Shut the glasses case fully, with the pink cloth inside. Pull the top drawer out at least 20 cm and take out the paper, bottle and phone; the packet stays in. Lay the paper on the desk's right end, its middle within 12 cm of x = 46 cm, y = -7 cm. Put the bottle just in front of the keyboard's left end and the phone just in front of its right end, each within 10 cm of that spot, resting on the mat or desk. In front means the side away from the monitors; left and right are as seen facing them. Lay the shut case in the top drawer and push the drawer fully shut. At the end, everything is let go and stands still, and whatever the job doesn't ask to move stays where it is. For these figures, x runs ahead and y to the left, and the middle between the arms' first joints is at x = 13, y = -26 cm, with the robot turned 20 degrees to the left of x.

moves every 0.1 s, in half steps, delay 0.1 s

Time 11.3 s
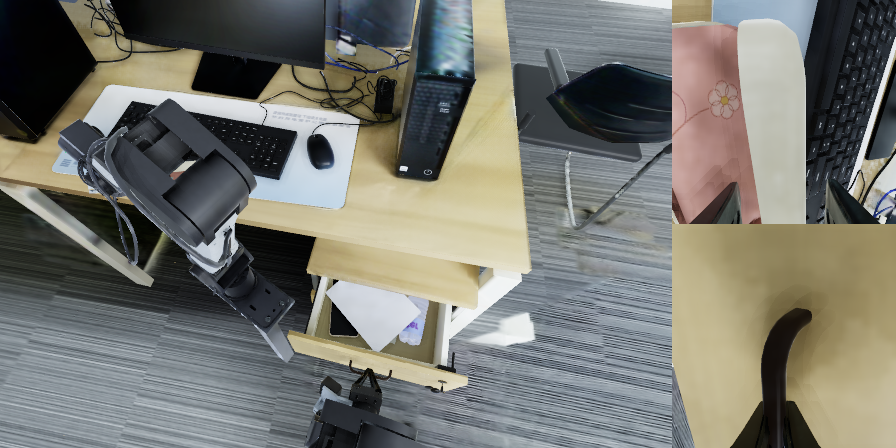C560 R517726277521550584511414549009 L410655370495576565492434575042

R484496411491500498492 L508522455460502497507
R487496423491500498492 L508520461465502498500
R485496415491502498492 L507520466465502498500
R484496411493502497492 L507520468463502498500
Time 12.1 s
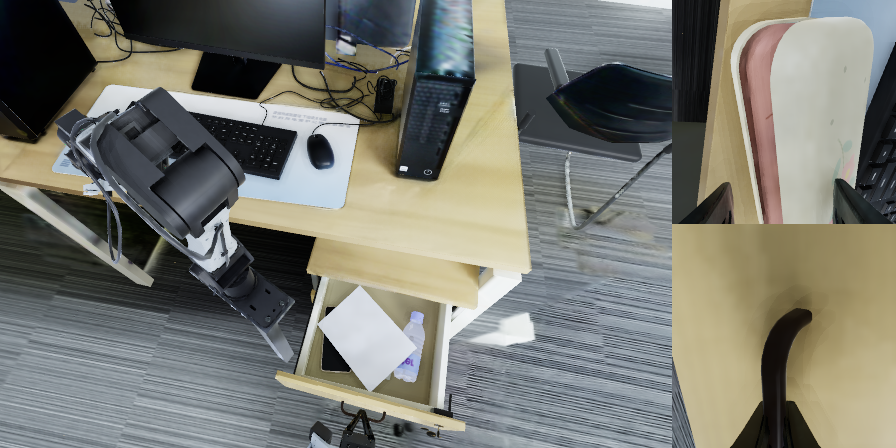C560 R512726255520551584511414550009 L411659362497591541491459591049

R492494448495502497492 L504522483475502499500
R498494472495502497492 L503530485477500499500
R501494485497502497492 L504526489482500500500
R499494488497502495492 L500516492488500501500
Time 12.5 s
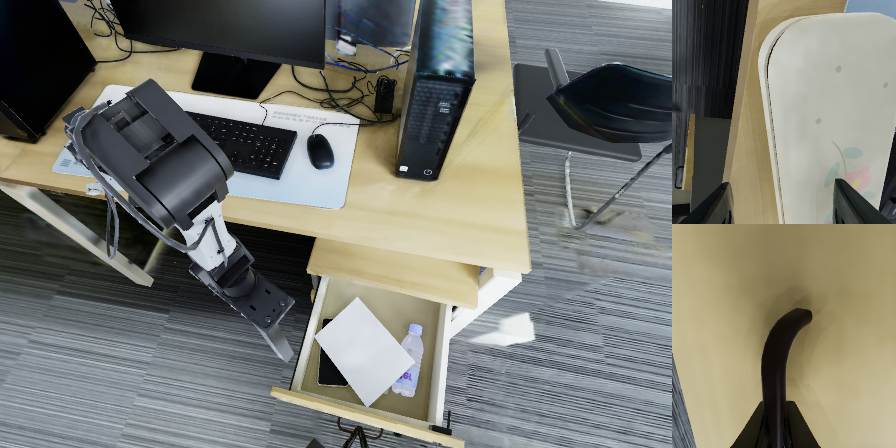C560 R511726250520552583511414550009 L411662361499595532492468595049

R499494488497502495492 L501510494492500500500
R499494488 L501510494492500500500
R502494489 L501494494485500499500
R501494494 L501482494482500500500
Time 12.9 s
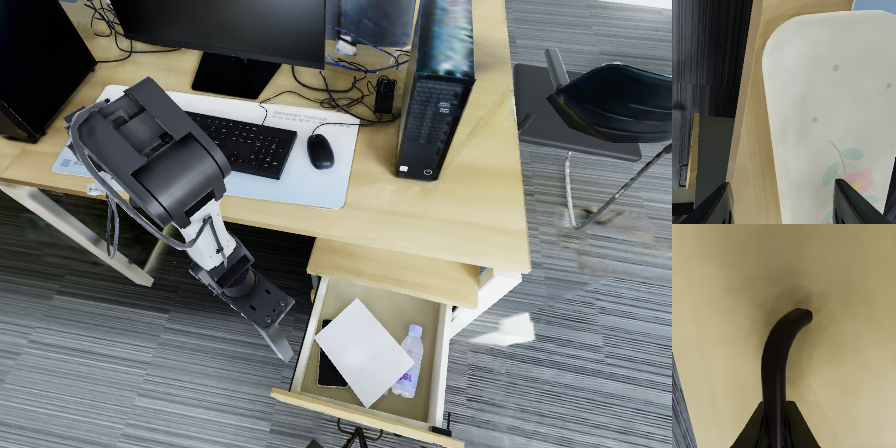C560 R511726249521552583512415551009 L411662361499595530493470595049

R501494496 L500474492482498500500
R502494500 L502470489484498500500
R502494500 L507476486485498497500
R502494500 L509480488485498495500
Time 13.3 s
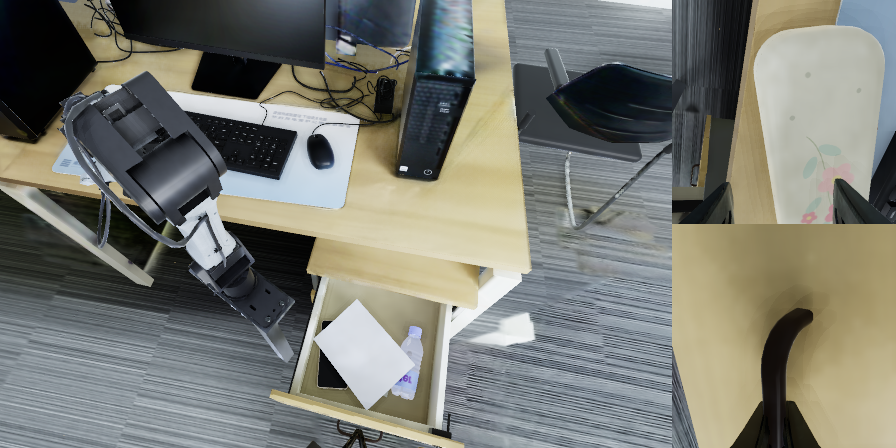C560 R511726249521552582512415551009 L409657361497597524493476597049

R502494500 L510482490487498495500
R502494500 L508482490487498495500
R502494500 L508482490487500497500
R502494500 L508488490489500496500
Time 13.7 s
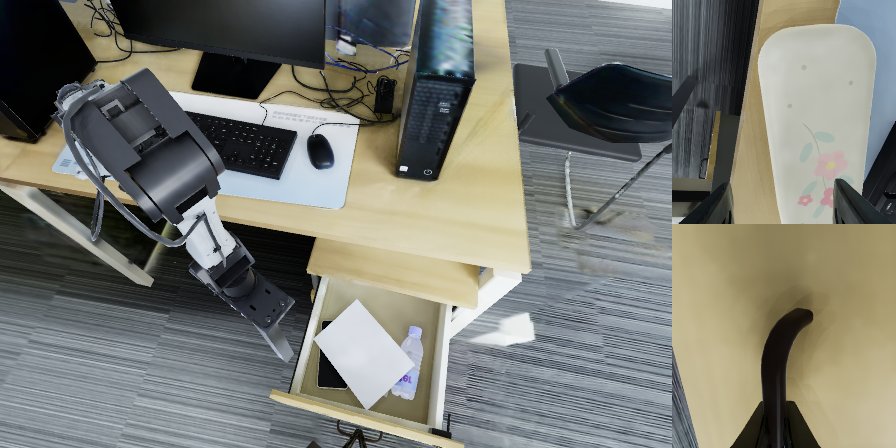C560 R511726249521552582512415551009 L410654361497598520493480598049

R502496500 L510494491491500496500
R502496502 L508498492493498497500
R502496500 L507498494
R502496500 L505498495
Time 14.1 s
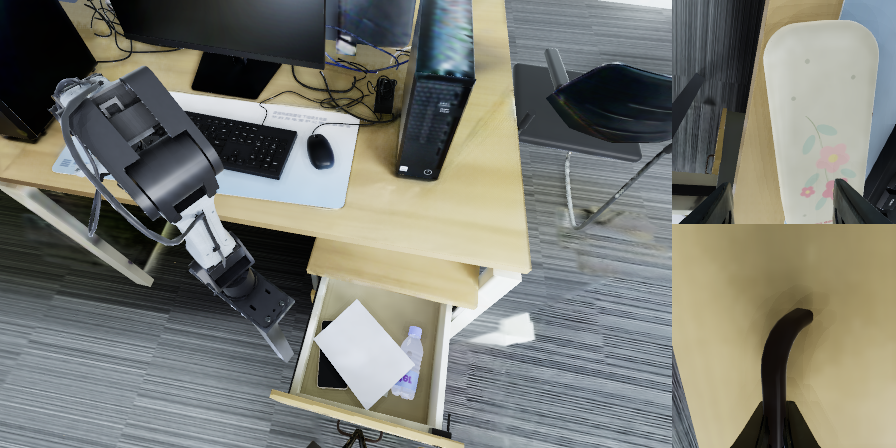C560 R511726249521553582512415551009 L410654360498598518492482598049

R502496502 L505498495
R502496502 L503496497
R502496502 L502496498
R502496502
